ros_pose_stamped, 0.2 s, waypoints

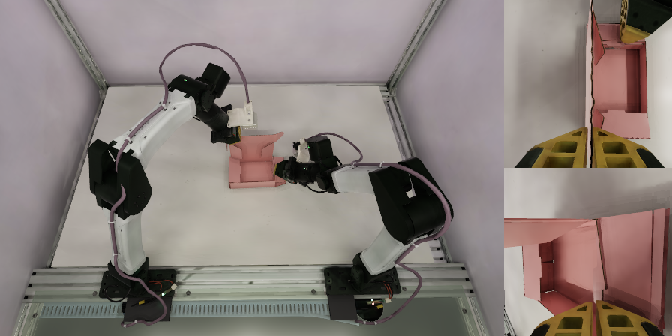R 325 -87 47, 34 72 -60, 4 -65 -76, 0. L 372 33 171, 6 -48 -87, -100 -2 -6, 1. Camera -112 -3 852, 49 -1 -87, -1 -100 0
right_pose: {position: {x: 0.3252, y: -0.0871, z: 0.0472}, orientation: {x: -0.892, y: 0.055, z: -0.166, w: 0.416}}
right_gripper: {position: 0.0000}
left_pose: {position: {x: 0.3725, y: 0.0328, z: 0.1706}, orientation: {x: 0.688, y: -0.682, z: 0.197, w: 0.154}}
left_gripper: {position: 0.0007}

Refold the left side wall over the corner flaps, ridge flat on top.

right_pose: {position: {x: 0.3192, y: -0.0890, z: 0.0392}, orientation: {x: -0.900, y: 0.059, z: -0.149, w: 0.405}}
left_pose: {position: {x: 0.3965, y: 0.0305, z: 0.1666}, orientation: {x: 0.686, y: -0.682, z: 0.201, w: 0.156}}
left_gripper: {position: 0.0000}
